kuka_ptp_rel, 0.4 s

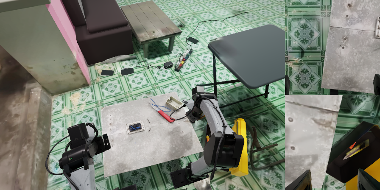R joints -20 99 78 -71 9 -31, 273 -332 103, -9 -14 -99, 21 -97 12, 54. L joints 7 71 77 -77 1 2, 251 234 222, 34 2 -94, 8 -100 0, 98. Camera 77 51 893, 49 -13 -86, -26 -96 0

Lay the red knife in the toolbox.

R: PTP_REL {A1 12.22, A2 5.04, A3 5.25, A4 0.05, A5 -3.88, A6 0.62}
R: GRIP(57.4)
L: GRIP(98.2)
